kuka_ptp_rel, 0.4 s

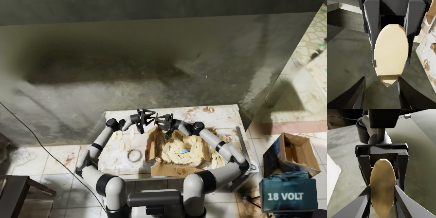R joints -47 55 -51 -105 -18 -38 3, 463 -5 364, 28 96 -2, 20 -4 98, 29. L joints -43 41 -40 -86 -16 -56 -8, 499 10 365, 16 -99 2, -22 -6 -97, 42. Camera -128 -41 1332, 57 -1 -82, -4 -100 -2

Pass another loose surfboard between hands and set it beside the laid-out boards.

R: PTP_REL {A1 -0.02, A2 0.01, A3 0.17, A4 0.02, A5 0.16, A6 -0.07, A7 -0.17}
R: GRIP(25.0)
L: PTP_REL {A1 0.18, A2 0.15, A3 0.01, A4 -0.22, A5 -0.15, A6 0.36, A7 0.21}
L: GRIP(30.3)
